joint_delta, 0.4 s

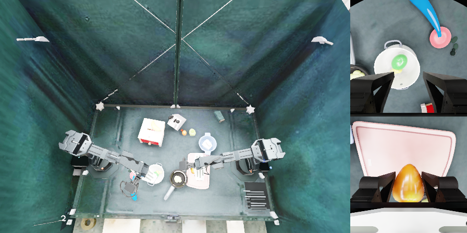R joints 6 0 24 0 67 8, -48 -144 79, 0 -2 -100, -100 0 0, 47. L joints -17 -7 16 0 80 102, -95 159 152, 0 -1 -100, 50 87 -1, 45. Camera -239 21 1207, 43 -1 -90, 3 -100 3

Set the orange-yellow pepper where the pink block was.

R499496492500499499475 L500500500500500500499
